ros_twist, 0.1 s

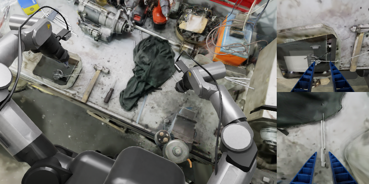R 508 -69 28, 9 15 -99, 84 -55 0, 28. L 363 493 106, 1 -3 -100, 1 -100 3, 34. Camera 141 10 996, 25 11 -96, 40 -92 0

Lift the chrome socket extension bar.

right_twist: {linear: {x: -0.001, y: 0.007, z: -0.031}, angular: {x: 0.00, y: 0.00, z: -0.03}}
right_gripper: {position: 0.024}
left_twist: {linear: {x: 0.000, y: 0.000, z: 0.000}, angular: {x: 0.00, y: 0.00, z: 0.00}}
left_gripper: {position: 0.034}
